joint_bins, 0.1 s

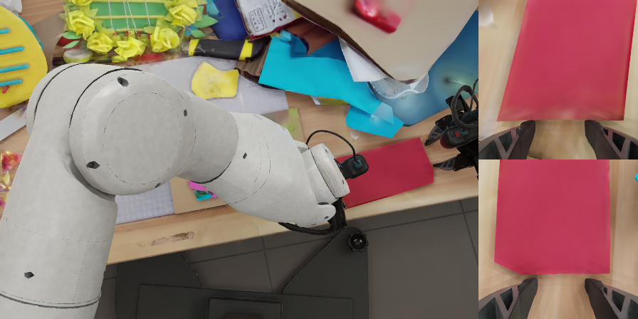R joints 18 -35 -68 -78 33 -23 44, 360 -359 9, -9 32 -94, 96 28 0, 40. L joints 166 106 -130 -94 -136 14 20, 298 -154 10, 14 -30 -94, -91 -42 0, 40. Camera 142 -3 893, 23 1 -97, 0 -100 -1

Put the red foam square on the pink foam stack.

129 128 128 127 128 129 128 123 128 129 127 129 128 129 128 122
